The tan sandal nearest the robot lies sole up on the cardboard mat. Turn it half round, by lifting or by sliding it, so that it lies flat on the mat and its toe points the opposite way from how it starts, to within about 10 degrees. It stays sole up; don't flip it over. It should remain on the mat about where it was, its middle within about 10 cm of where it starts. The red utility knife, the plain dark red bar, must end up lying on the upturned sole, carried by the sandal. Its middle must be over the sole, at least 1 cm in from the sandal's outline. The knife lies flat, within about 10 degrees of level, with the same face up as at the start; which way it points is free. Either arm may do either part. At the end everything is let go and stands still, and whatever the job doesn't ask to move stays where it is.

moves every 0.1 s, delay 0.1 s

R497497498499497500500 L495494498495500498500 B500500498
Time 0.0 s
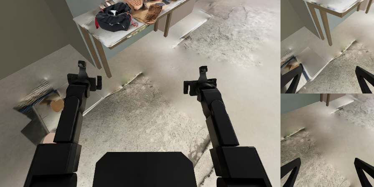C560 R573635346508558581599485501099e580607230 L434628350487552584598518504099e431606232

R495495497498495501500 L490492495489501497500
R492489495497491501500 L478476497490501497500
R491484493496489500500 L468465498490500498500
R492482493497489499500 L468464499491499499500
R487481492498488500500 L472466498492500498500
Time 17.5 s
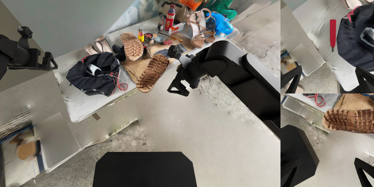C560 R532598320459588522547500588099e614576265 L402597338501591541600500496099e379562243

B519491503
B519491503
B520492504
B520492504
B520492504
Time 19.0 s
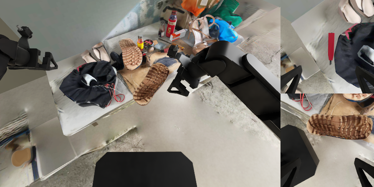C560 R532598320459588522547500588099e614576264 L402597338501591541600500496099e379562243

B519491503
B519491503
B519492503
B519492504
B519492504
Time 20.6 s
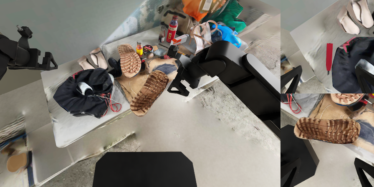C560 R532597320459588522547500588099e614575265 L403597337503592540600500495099e379561245

R492499496499492497500e504480519 L492507521486502496460
R488498497498488495500e503473528 L495519525483504494460e508482544
R490498497499486492500 L496532523482503494460e511482545
R487500497499487493500 L487536517482501498479
R485502495498489495500e493480525 L492532513486500496495
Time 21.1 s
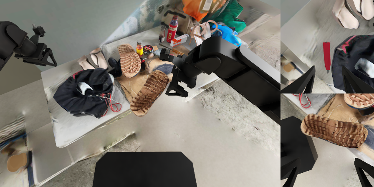C560 R528597317463592512530500595099e614568273 L402603346512598515598490486046e383555260

R476500494498486495500e488476533 L498534509486501496500
R479500494500482491500 L497535505483502496500e522488540
R473505491499481492500 L497527504487500497500e518484534
R469509488499481493500e471483534 L491516502492499502500
R471511490500482492500e470477534 L496506499496499500500
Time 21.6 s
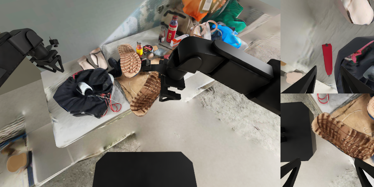C560 R518600311471596500502501600099e605562286 L401618349518598492597480485044e391552276

R477511494502481490500 L498502501
R472514491501481492500 L503499503
R472517489501482492500e460484527 L503498503e500488506
R475516493503482491500e460476528 L503498503e499485507
R480512498506481490500 L495498500500501503500
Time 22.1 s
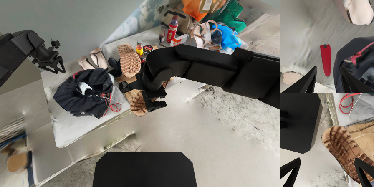C560 R505607304486599494469502595099e589555299 L403620349521597490596478485044e392551278

R480515497505482492500 L492496500
R482517494504481492500e459482518 L493497499
R486516498505482492500e460474518 L496498500
R491511505507482492500 L497498500e499487504
R494508502504490495500 L497498500e498486505
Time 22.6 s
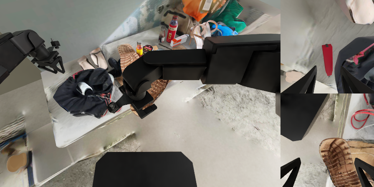C560 R497615302500600499439500579099e572547308 L403620349521597490596478486044e392549279

R495510500504491496500e477484507 L490496499499501504500
R496509501504489496500e476480508 L493496500
R498504505505489495500 L496497501
R497504505504492497500 L497497501
R500507503504492496500 L497497501e499489504
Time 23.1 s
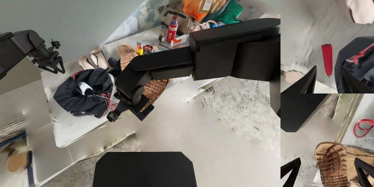C560 R495619301505600505426501567099e562541311 L402620349519598490597479485044e392546280

R498505502504493497500e484490503 L497497501e499487505
R496504500503493498500e485489503 L491496500500500503500
R499502504504492497500 L493496500
R498501503503494498500 L495497500
R498501503503496499500 L496497500
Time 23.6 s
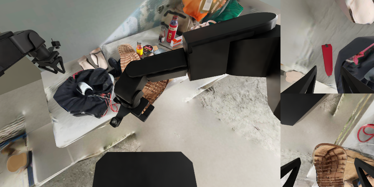C560 R495622301508599510419501558099e557540311 L402620349519598490597479485044e392543281

R498500503502498500500 L496498500e499492502
R499499502 L496498500e499492502
L492496500
L494496501
L494496501
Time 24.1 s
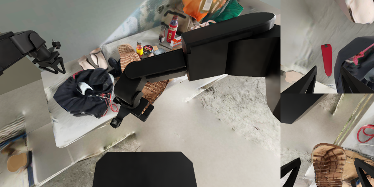C560 R495622302508599511418500557099e557540311 L402620349520597489597479485044e392542282

L495496501
L495496501
R499499501 L495496501
R499499501 L495496501
L494496501
L495496501
L496496501
L497497501
L497497501
L497497501
L497497501
L497497501
L497498501
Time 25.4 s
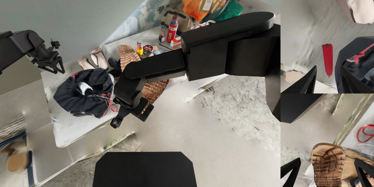C560 R495622302508599512417500556099e556539311 L401620349519598490597479486044e392542282

L498499500
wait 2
R500504500 L500503500
R500508500 L500507500500501500500
R501518499 L503517498
R501527496 L504527497499501500500
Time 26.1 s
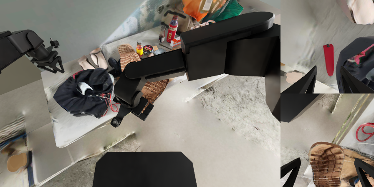C560 R495623304508599514417499556099e556540311 L400620350519598492597480485044e392542282

R502532492497501499500 L511534495498502500500
R502531490496500499500 L514540492496502500500
R505523499 L511536490496501500500
R509518506 L507530492
R513512511 L505522493
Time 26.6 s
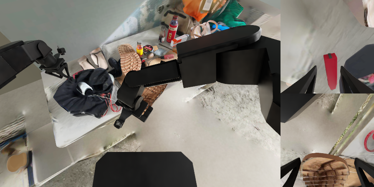C560 R495634305508599513416499555099e555545310 L402631350518598491597480483044e398546285

R516509514 L505517493
R517506514500503499500e513505498 L507514494
R515505511500503499500e513505498 L507512494
R511503508499503500500 L507511494
R508503504 L507510495
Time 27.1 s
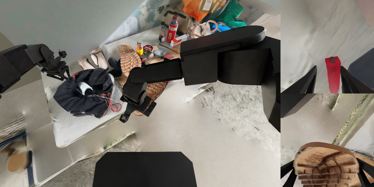C560 R500636311509599514416500554099e557545310 L402635349518598491597481484044e399548286

R508502505 L507510495e506501504
R509502506 L507510495
R510502507 L505507496
R509501507 L506503500
R509500508 L507503500
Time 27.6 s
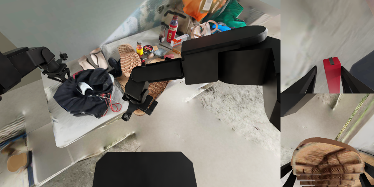C560 R501637313509599513416501554099e557545310 L402637347518598490597480484044e400548287

R507500507 L507503500
R506499505 L507503500
R505499504 L507503500
R505498503 L507503500
R505498503 L506503500
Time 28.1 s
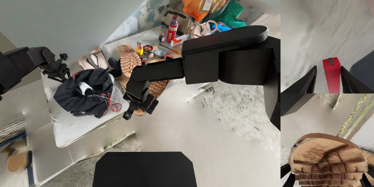C560 R502637314509599512416501554099e558545310 L402637347518598490597480484044e400548287

R505498503 L506503500
R504499503 L505502500
R504498502 L505502499
R504498503 L505502500
R504499502 L504502499
R504499502 L504502499
R504499502 L505502499
R504498502 L504502499
R504499502 L503503499
R503499501 L503502499
R502499501 L505502499
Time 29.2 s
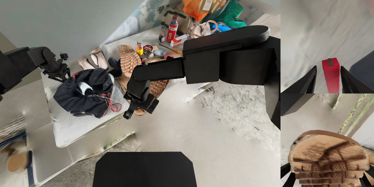C560 R503637315509599513416501555099e559545310 L402637348518598490597480484044e400549287

R502499501 L505502499
R502499501 L504502499
R503499501 L503502499
R503499501 L503503499
R503499501 L503502499
R503499501 L505502499
R502499501 L505502500
L504502499
L504502499
L505502499
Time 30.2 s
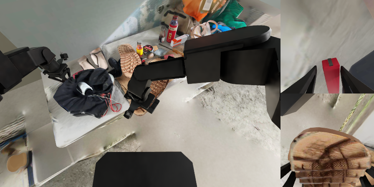C560 R503637315509599513417500556099e559545310 L402637348518598490597480484044e400549287

L504503499
L503504499
R501500500499500500471 L504504499500501499472
R501500499499500500471 L505504499500501499472
R501500500500501500482 L504504499499500500483
R501500500500501500483 L504503499499500500487
R501500500500500500483 L504504499499500500487
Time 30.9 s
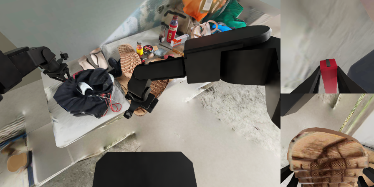C560 R503637315509599512417501556088e559545310 L403637348519598490597480483029e400548287

L504504499499500500487
R500493499 L503498499
R500487500 L503493499
R499470501 L500478499
R497456503 L497464500
R495453505502501501490 L493448503
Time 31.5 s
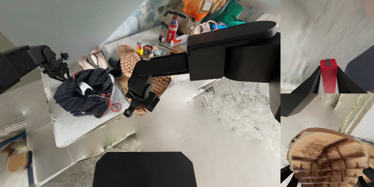C560 R504631314510599510418502557088e561542311 L403634346517598487597481484028e398547286

R495458505502504501490 L495441505503501498490
R494473505501508501490 L499447505503502498490
R494482507501511501490 L500455504502502498490
R496491507501508500490 L502472503
R495495511501511500490 L501481503e496483499
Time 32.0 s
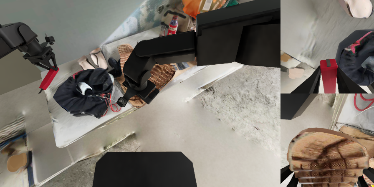C560 R502617316511599510426501567088e563532312 L399611347518598488597480483028e388536280

R492496515501518500490 L501485501e497483500
R492497518501520500490 L496489499
R491498517501519500490 L498495499
R490499516500519500490 L500500498
R490500514500519501490
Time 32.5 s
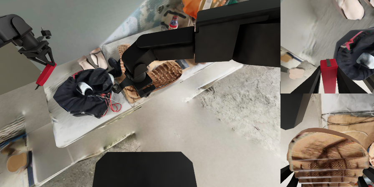C560 R502616324514599507451501587088e562532313 L399606348519598490596480483028e387531280

R491501514500520501490 Le501490503
R493502512499519500490e488495501 Le501488504
R493505511499519500490e485494501 L496497499
R497503513500518498490 L498497500
R499497519501519499490 L499498499
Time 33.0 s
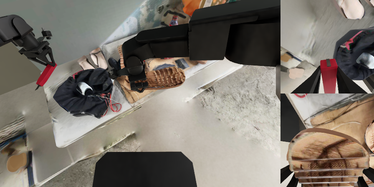C560 R500617331514599500486502599088e559532313 L400606348519598489596480483028e388528281

R499496521501519500490
R498498518500520500490e491494501 Le501491502
R498500516500520500490e489494501 Le502490503
R502499517502518498490 L496497499
R503497518501519499490 L499498500
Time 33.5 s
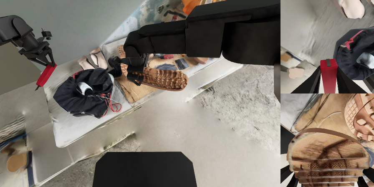C560 R501616340514599495523501597088e558532313 L399606348519598489596480483028e389526282

R504497517500519500490
R503498516500520500490e493496500
R503501512499520500490e492496500
R506500514501518498490 Le502491503
R506497515501519499490 Le502490504
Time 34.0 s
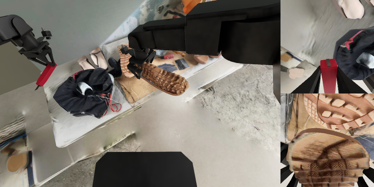C560 R505616347512599490557501582088e557531313 L400606348520597489596479483028e389526282

R506497514500519500490 L496498500
R505498512500519501490
R507500509500520500490
R508502506499520500490e498498500
R508503505499520501490e499498500
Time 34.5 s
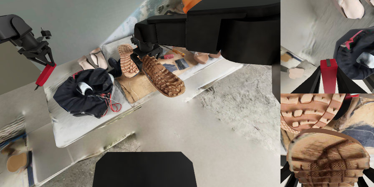C560 R509615354507599488582501557088e557531313 L399606348519598489596480483028e389524283

R514503507500519498490 Le503493503
R514500507500519499490 Le503492504
R514500506499520500490 L498499500
R514501504499521501490
R513502502499521501490
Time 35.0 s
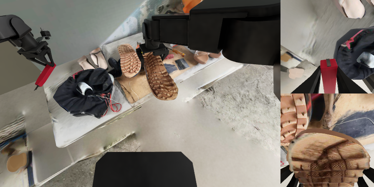C560 R515615358504599487597500524088e559531313 L399606347519598489596480483028e390522284

R513503499499520501490 L502499501
R512506496499519501490
R511507493498519501490
R509506490497519501490
R507505490498519502490 Le503493504
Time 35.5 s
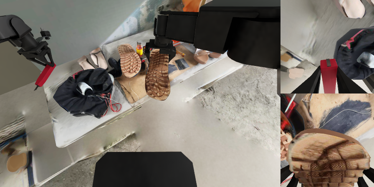C560 R524614360499599488599499485088e564533312 L399606347519598489596480483028e390522284

R507506490498518502490 Le503492504
R508508489498518502490 L498499500
R506515489498516502490 L502500501
R503521488498513502490 L503500501
R501530488497511502490 L504500501
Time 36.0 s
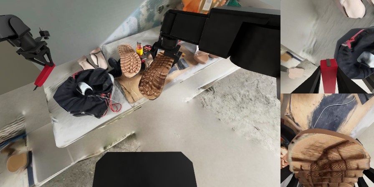C560 R529616359494599490589501454088e570538311 L398606347519598489597480484028e390520284

R501533489497510502490 L504500501
R501524492498507501490 L503500501
R497521492497504501490
R493519494498502502490
R493520494 Le504494504
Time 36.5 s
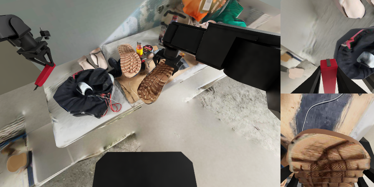C560 R532627357492599490582501443088e571546308 L399606347519598489596479484028e391520285

R492517491497501501490 Le504494504
R492515491 L498499500
R490512494
R491512494
R492514493
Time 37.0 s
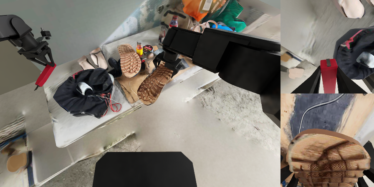C560 R533632357492599490581501441088e569549308 L399606347519598489596479483028e392519286

R492511493
R492511493
R491511494
R491510493
R491508493
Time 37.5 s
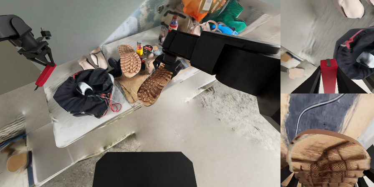C560 R533635357491599489581501441088e567550307 L399606347519598489596479483028e392519286

R491507493
R491507493
R491507493
R491506493
R491506493
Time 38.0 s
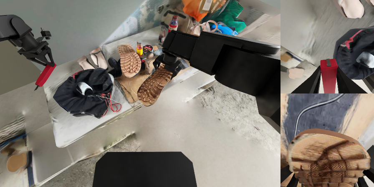C560 R533635357491599489581500441088e567550307 L399606347519598489596479483028e392519286

R491506493
R491506493
R492505493
R493505493
R493504494
R495503496
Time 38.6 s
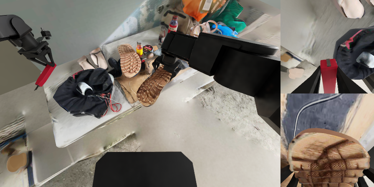C560 R532636356491599489581500441088e566551307 L399606348519598489596479483028e392519286

R495503496
R495502496
R496502497
R496502497
R497502497
R497502497
R497502497
R497501497
R497502496
R497501497
R497502497
R497502497
R498501497
R497502497
R497502497
R498501497500500500514
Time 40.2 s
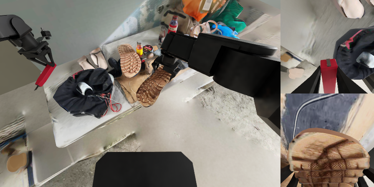C560 R531636356491599489581500441088e566551307 L399606348519598489596479483028e392519286

R497501497500500500513
R497501497500499501511
R497501498
R499501498
R500501498
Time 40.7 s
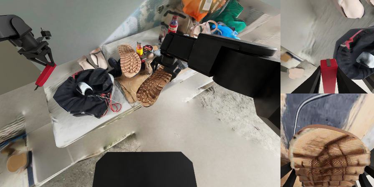C560 R531637356491599489581501441099e566551307 L399606348519598489596479483028e392519286

R500501498
R501500499 L504500500
R502499501 L509499500
R505495505 L520499499500502501490
R508492508 L532498499500504501490
R511489512 L541496500500506500490
R513486516 L544496500500507500490
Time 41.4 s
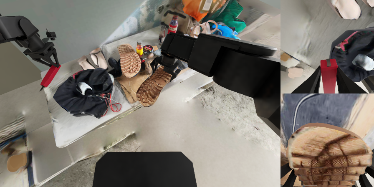C560 R531637355489598486581501442100e566551307 L406607347517598489597481483028e392518286

R513483519502501498500 L541497499500506500490
R512483518 L539497498500505500490
R510485516 L539497498500505500490
R509486516 L540496498500505500490
R508487514 L529496499500504500490
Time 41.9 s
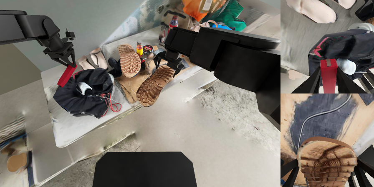C560 R535633360489598486581501442100e565547309 L425607347516598487595482477028e397517290

R509487512502501498500 L529496499500504500490
R509486511 L531497500501503501490
R511485513 L540496499501506500490e512503509
R512486513502500498500 L532496498500505500490e509503507
R514484510502501498500 L531497499500503499490
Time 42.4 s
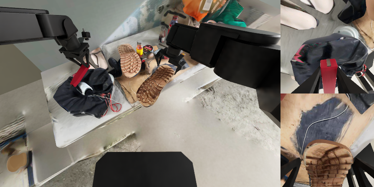C560 R536630363489598486581501442100e564545309 L440606348513598488594484470028e402517295

R515483508 L532502495499503500490
R517480508 L541503494498505500490
R517482509 L531503494498504500490
R519480508 L529502495499503500490
R520478506 L531502495499503500490
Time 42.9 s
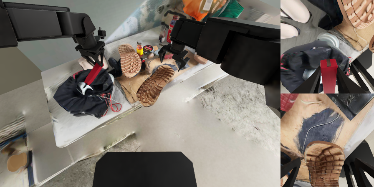C560 R540625364489599487581501441100e568542310 L455605348511599487593485466028e410518300

R524475507 L540501495499505499490
R519479508 L532501495499504499490
R517480507 L530501496499503499490
R518479505 L531502496499502500490
R523476506 L540502496499504500490e524510510
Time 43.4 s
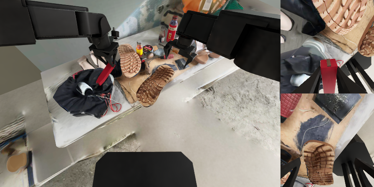C560 R546619365489598486581501442100e574538310 L469605347510599486591486461028e418518304

R520479507 L530502496499503500490e517509507
R516483506 L528503496499502499490
R514485504 L529502498499502500490
R516484505 L538501498499503500490
R514484506 L530501497
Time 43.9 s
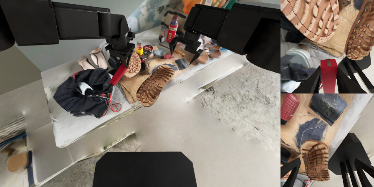C560 R551614365489598486581501442100e579535309 L485605346508599486588487455028e429521309

R512487505 L527502498499502500490
R510490504 L528503499499501501490
R510491504 L536503499499502501490
R509491504 L528502497
R509491505 L525506498499501500490
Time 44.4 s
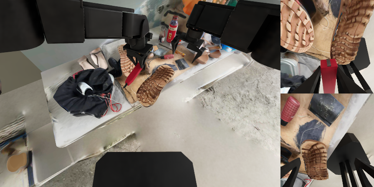C560 R553612365489598487581501442100e581533309 L501605345506599485586487450028e442522312

R509491505 L526510500499501500490
R509491505 L528511500
R509491505 L530517497499502500490
R509492505 L525523499499502501490
R508492504 L516522501
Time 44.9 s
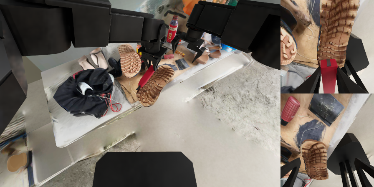C560 R553611365489599487581501442100e581533309 L515609345506599485583487447027e455526313

R506493503 L512523500
R505495502 L507523502500500501490
R504495502 L506524501
R505495502 L503516499
R505495503 L500513500
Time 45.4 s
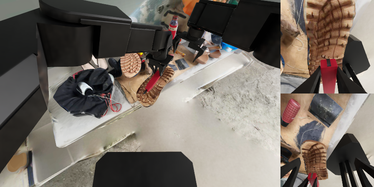C560 R554611366490599487581501442100e581533309 L522619344505599484583487445027e465533312

R505495503 L498512502
R505496503 L498515500
R505496503 L500515497
R505495502 L499509498
R505495502 L498508499
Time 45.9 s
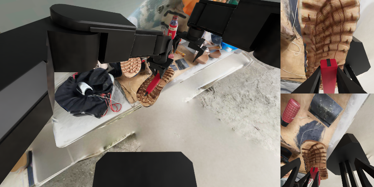C560 R554611366490599487581501442100e581533309 L523623345505599484583487445027e468536311

R505495503 L497509500
R505496503 L498512499
R505495503 L498510498
R505495503 L498507498
R505495503 L498505499
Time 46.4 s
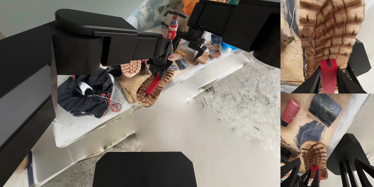C560 R554611366490599487581501442100e581533309 L523626345505599484583487446027e469538310

R505496503 L498505499
R505495503 L498505498
R505496502 L498504498
R505495502 L498504498
R505495503e501492501 L499503499
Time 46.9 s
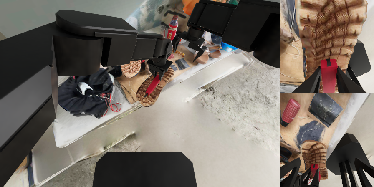C560 R554611366490599487581501442100e581532309 L523626345505599484583487446027e469538310

R505495503 L499502499
R506494503 L499502499
R505495503 L499502499
R505496503 L499502499
R505496503 L499502499
R505496502 L499502498
R504496502 L499502498
R505496502 L499502499
R505496503 L499501499
R505496503
R505496502
R504496502
R504496502
R505496502
R505496502
R505496503
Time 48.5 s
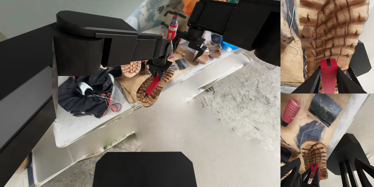C560 R554611366490599487581501442100e581531309 L523627345504599484583487446027e469538310

R505496503
R505496502
R505496502
R504496502
R505496502 L500500500500500500526
R505496502 L500500500500500500526
R505496503 L500500500500500500519
R505496502
R505496502
